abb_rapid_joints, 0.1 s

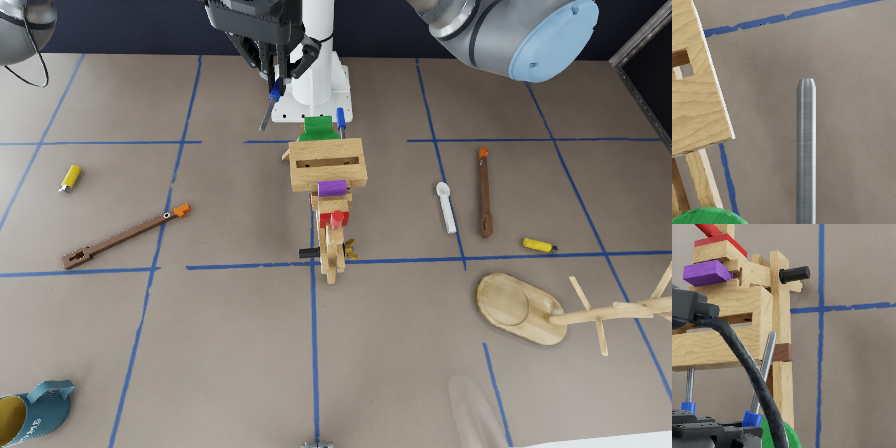R joints 53 -47 139 -122 127 66, 379 -156 503, 16 39 -91, 2 -92 -39, 27. L joints -35 -158 -102 -57 -116 -53, 400 -53 370, -2 -10 -100, -24 -97 10, 15. Camera 807 5 703, -41 7 -91, 6 100 5
T_ROB_R: MoveAbsJ [52.7,-46.8,139.3,-121.7,127.4,65.9], vmax, fine, tool0;
T_ROB_R: g_MoveTo 26.5;
T_ROB_L: MoveAbsJ [-34.7,-158.2,-101.8,-57.2,-116.3,-53.5], vmax, fine, tool0;
T_ROB_L: g_MoveTo 14.7;

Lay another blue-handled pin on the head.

T_ROB_R: g_MoveTo 26.7;
T_ROB_L: MoveAbsJ [-33.6,-157.1,-102.8,-56.5,-117.3,-57.5], vmax, fine, tool0;
T_ROB_L: g_MoveTo 0.0;
